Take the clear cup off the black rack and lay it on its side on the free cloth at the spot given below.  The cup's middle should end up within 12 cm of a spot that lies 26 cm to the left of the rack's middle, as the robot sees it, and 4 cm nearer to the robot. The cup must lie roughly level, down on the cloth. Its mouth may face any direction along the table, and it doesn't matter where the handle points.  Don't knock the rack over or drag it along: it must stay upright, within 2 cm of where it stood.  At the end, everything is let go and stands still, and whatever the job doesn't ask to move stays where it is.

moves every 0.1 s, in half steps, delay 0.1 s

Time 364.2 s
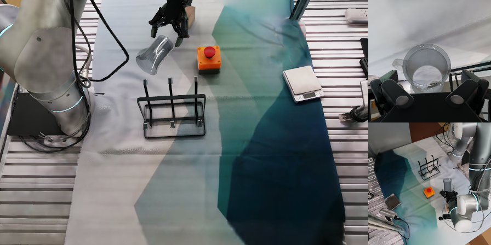C568 R477697404466562429414509550093e466551394

R509472520
R507470521
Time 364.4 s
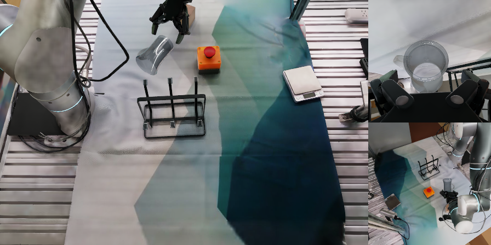C568 R478695406466562429414509550093e466550394

R506474519
R505472518
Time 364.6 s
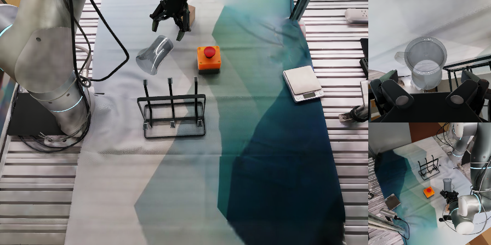C568 R479692407466562429414509550093e466549394

R502470512
R502468512
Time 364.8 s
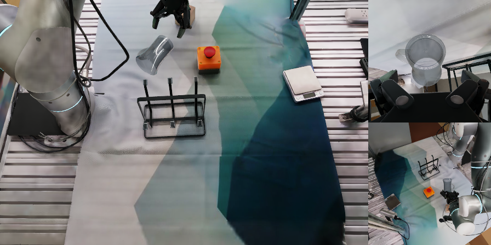C568 R479690408466562429414509550093e465549394

R503468514
R503468514
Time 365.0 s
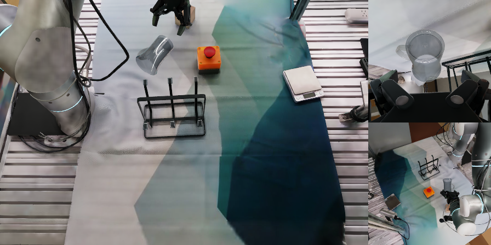C568 R479687408466562429414509550093e465548393

R502470512
R501480511
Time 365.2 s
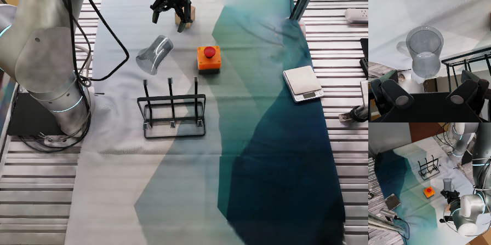C568 R480684409466562429414509550093e464547393

R499490507
R497496504
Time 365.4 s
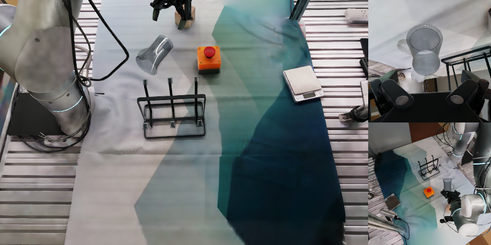C568 R480683410466562430414509550093e464546392

R497498504
R497498504
R496498502
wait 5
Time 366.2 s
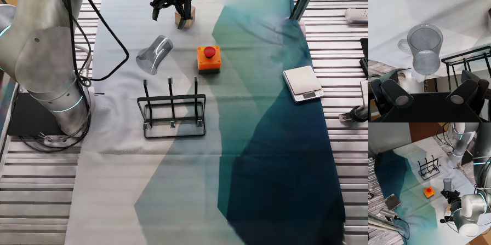C568 R480683410466562430414509550093e464546392

hold
hold
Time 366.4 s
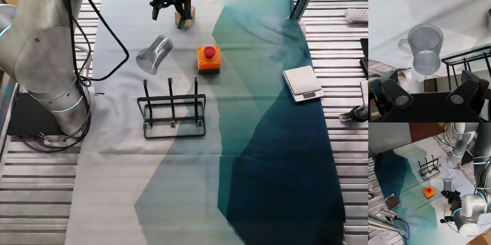C568 R480683410466562430414509550093e464546392

hold
hold
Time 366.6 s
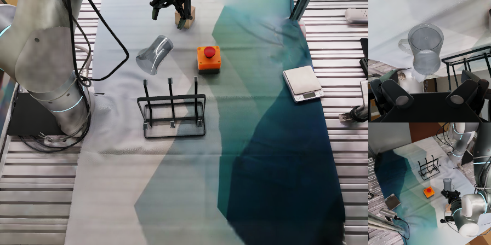C568 R480683410466562430414509550093e464546392

hold
hold
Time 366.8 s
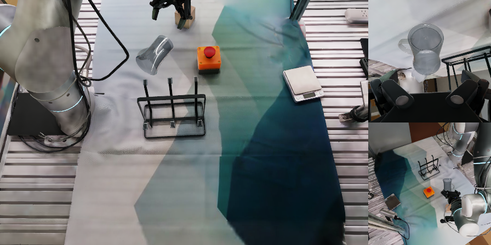C568 R480683410466562430414509550093e464546392

hold
hold
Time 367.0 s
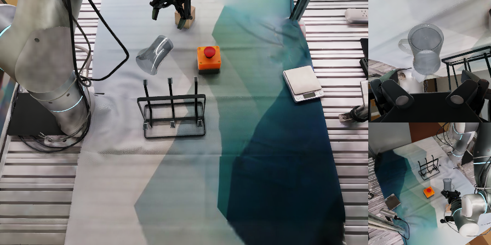C568 R480683410466562430414509550093e464546392

hold
hold
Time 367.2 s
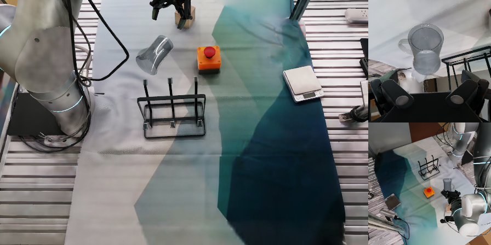C568 R480683410466562430414509550093e464546392

hold
hold
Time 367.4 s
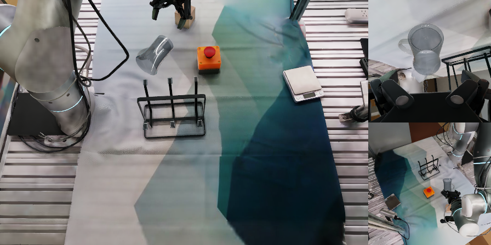C568 R480683410466562430414509550093e464546392

done
